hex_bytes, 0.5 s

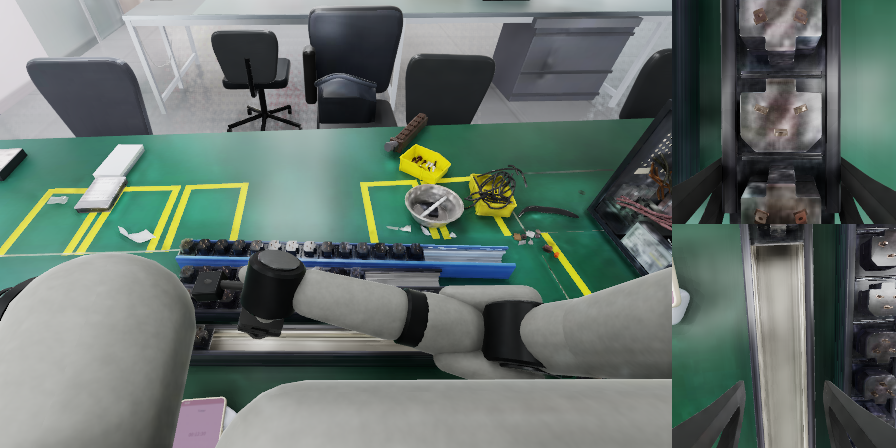R -133 541 286, -28 96 3, 4 -2 100, 49. L -420 622 286, 43 90 -1, 0 -1 -100, 62. Base. Camera 670, 0 72 70, 100 0 0

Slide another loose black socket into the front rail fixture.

4D17B67337F57CB87370F800800800800800800C36800800800
